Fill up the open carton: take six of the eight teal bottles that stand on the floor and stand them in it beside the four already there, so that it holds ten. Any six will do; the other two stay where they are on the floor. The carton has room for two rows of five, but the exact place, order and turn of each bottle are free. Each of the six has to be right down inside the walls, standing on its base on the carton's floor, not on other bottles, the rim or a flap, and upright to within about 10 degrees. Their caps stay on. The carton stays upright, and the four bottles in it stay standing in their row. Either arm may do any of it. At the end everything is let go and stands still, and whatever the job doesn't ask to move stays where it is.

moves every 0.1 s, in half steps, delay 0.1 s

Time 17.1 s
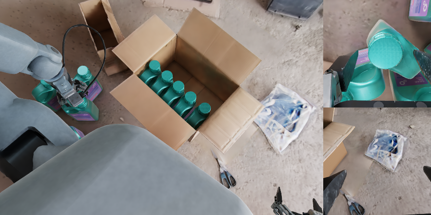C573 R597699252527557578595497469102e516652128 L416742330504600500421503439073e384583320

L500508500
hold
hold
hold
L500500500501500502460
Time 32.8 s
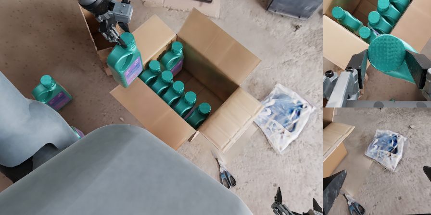C573 R597699252527557578595497469102e516652128 L474673359533594497482504402047e417541307

L649498477499508498490
L646498480500508500490
L645500483500508500490
L643502483500508500490e573520544
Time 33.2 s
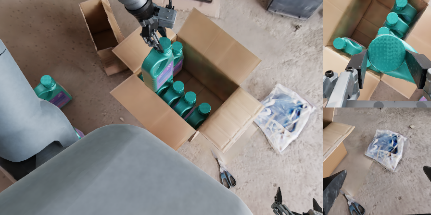C573 R597699252527557578595497469102e516652128 L506673354532595496478503403047e429543316

L643502483500508500490e573524544
L649498483499506498490
L648498486501506497490
L641502486
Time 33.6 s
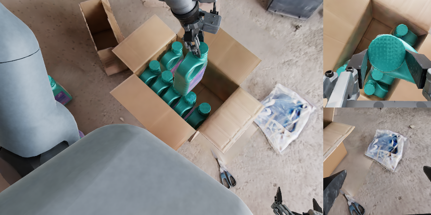C573 R597699252527557578595497469102e516652128 L531673351532595494475502403047e444547323

L636506488502504499490e583540530
L613512489e565546532
L597514491
L561516493
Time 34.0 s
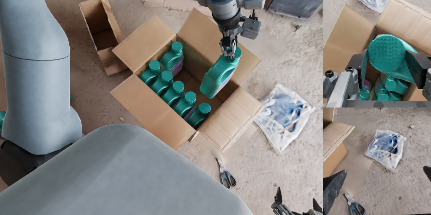C573 R597699252527557578595497469102e516652128 L558675348532595494472503404047e461554328

L535516498
L513510502e503518514
L506504498e496512512
L504498499
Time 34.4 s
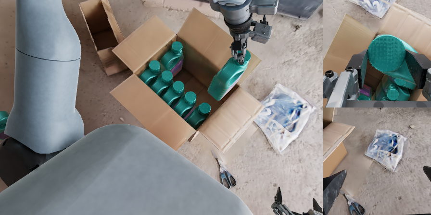C573 R597699252527557578595497469102e516652128 L564678347532595494472504404047e466557330

hold
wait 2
L501512502500502500490
L501524502
L500536500498502501490
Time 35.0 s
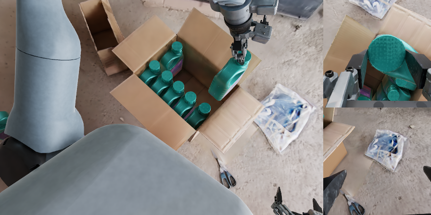C573 R597699252527557578595497469102e516652128 L564678347532594494472504404047e466558331

L501544502
L501548502e503536527
L498548501e499538528
L501550497
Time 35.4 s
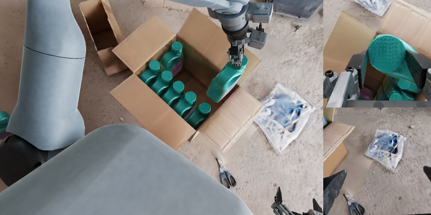C573 R597699252527557578595497469102e516652128 L564688348532595494471503404047e468564335

L503554497
L503566497
L503576497e512558528
L502592495e512572534
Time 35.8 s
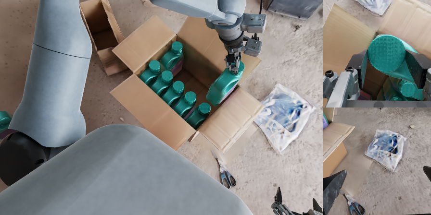C573 R597699252527557578595497469102e516652128 L565699348532594494471503404047e470572339

L506600492
L507608491
L506612494
L501610497e512596523
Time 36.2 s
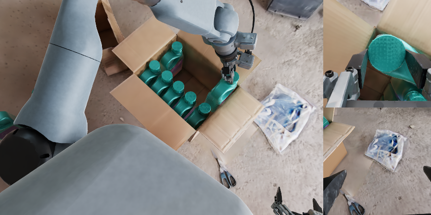C573 R597699252527557578595497469102e516652128 L566719347532594493471503404047e474586344

L499602498e504598522
L503578497
L503556497
L504534501
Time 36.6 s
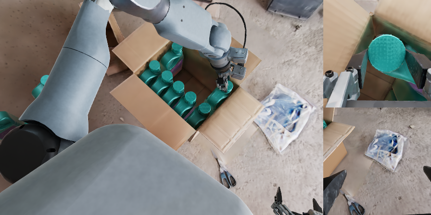C573 R597699252527557578595497469102e516652128 L566736346532595493471503404047e476601347

L503524501
L503516501e489526506
L501512502e486526507
L504504499
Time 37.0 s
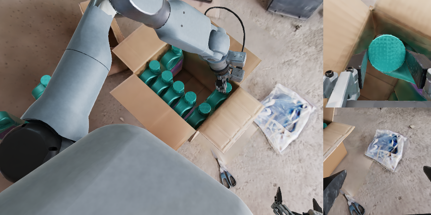C573 R597699252527557578595497469102e516652128 L566742347532595493470503405047e476607347

L501502497
hold
hold
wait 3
L499502498501502502519
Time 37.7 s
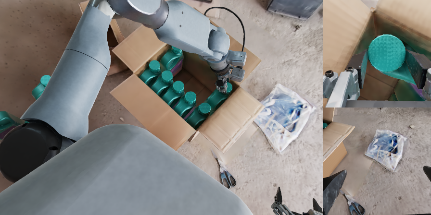C573 R597699252527557578595497469102e516652128 L566742347532594493471503404047e475608348

L499502498501502502519
L499502498500500500515
hold
hold
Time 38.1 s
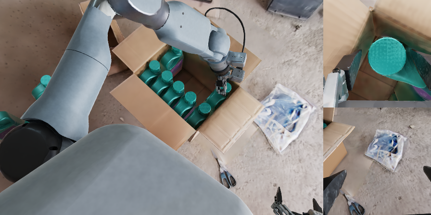C573 R597699252527557578595497469102e516652128 L566742347532595493470503405065e476608348

hold
hold
L502482499
L502468499
L495434504
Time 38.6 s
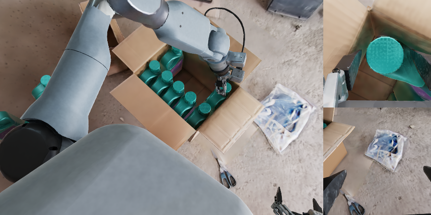C573 R597699252527557578595497469102e516652128 L566741346531595493470503405065e474606348

L489412504
L460412506500498500500e433436509
L429426504500496500500e412440510
L388452502500494500500
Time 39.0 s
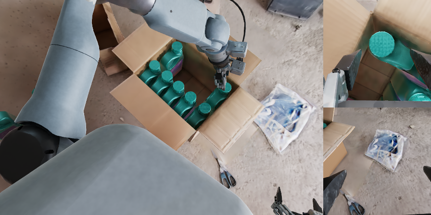C573 R597699252527557578595497469102e516652128 L560726347531595493472503404065e465596349

L366468499500494500500
L351488498500492500500
L353494497500490500500
L350498496498488501500
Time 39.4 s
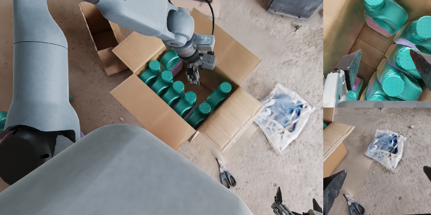C573 R597699252527557578595497469102e516652128 L533721349532595496477504403065e440588349

L353498499499488498500
L353498499499488498500
L353496499500486500500
L364496500500486500500
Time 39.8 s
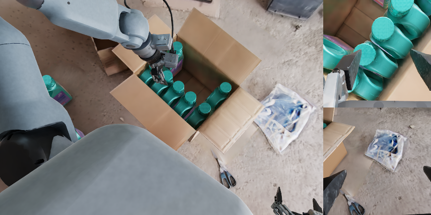C573 R597699252527557578595497469102e516652128 L503721350532595499485504401065e412587342

L373496501499486498500e359532419
L393496502499488498500e383532421
L412496504499488498500
L417494506502490499500
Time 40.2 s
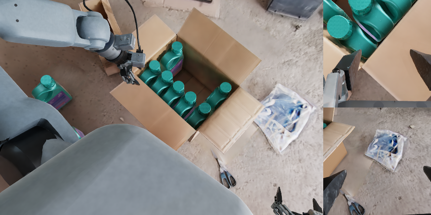C573 R597699252527557578595497469102e516652128 L478721350532595501494503400065e388590328

L411498506502490499500
L392500507501488502500
L375500506501488502500
L355502509501486504500
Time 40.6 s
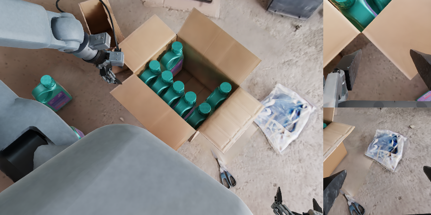C573 R597699252527557578595497469102e516652128 L460720351534594503500503400065e385579321

L345502511501484504500
L340502510501484502500
L340502510501486502500
L338502511499486504500
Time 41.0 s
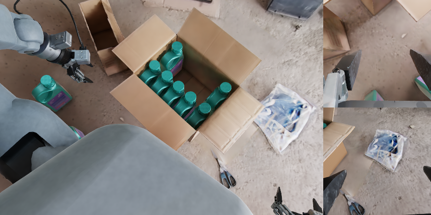C573 R597699252527557578595497469102e516652128 L432720352534594506510503401065e388570316

L340502510501486504500
L343504511501488504500
L346508508501490502500
L370514510501492504500
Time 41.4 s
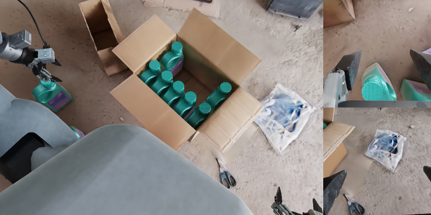C573 R597699252527557578595497469102e516652128 L406721353533594508517503401065e388569316

L391518509501494504500
L434520506e472534493
L459524504e473530489
L488512508
